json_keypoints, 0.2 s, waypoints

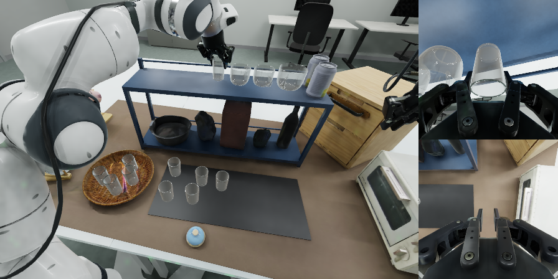R 438 -373 404, 26 2 -97, 5 -100 0, 22. L 713 127 414, 48 -15 -86, 28 96 -1, 51. Camera -36 26 700, 72 13 -68, 19 -98 2
{"right": {"points": [407.2, -374.6, 520.2, 437.1, -351.9, 404.3, 439.2, -393.4, 404.2]}, "left": {"points": [655.4, 144.6, 517.7, 723.3, 161.4, 413.9, 703.3, 92.9, 414.3]}}

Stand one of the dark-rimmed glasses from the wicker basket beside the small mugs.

{"right": {"points": [406.0, -375.1, 519.6, 436.8, -352.2, 404.0, 439.0, -393.8, 403.9]}, "left": {"points": [655.1, 145.3, 516.5, 724.4, 167.1, 412.6, 700.7, 88.8, 412.6]}}
